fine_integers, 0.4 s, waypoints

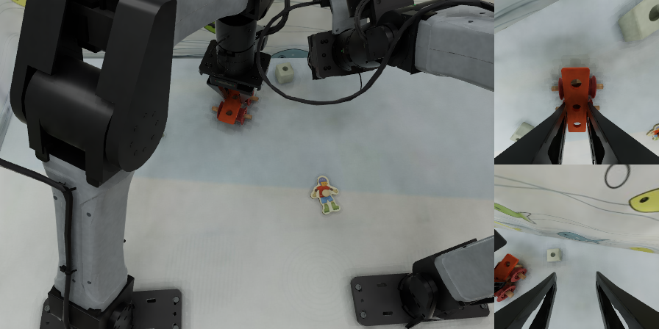R 393 -130 98, 57 10 -82, 16 -99 -1, 56. L 359 33 47, 1 1 -100, -35 -94 -1, 30. Camera -8 50 574, 40 -5 -92, -7 -100 3
39334,-12956,9783,-29273,-2332,-9326,5613,35932,3251,4749,-30799,5627,-114,2996

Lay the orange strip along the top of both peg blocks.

39309,-12953,9804,-29209,-2314,-9325,5594,35925,3298,4650,-30727,5714,-145,2156
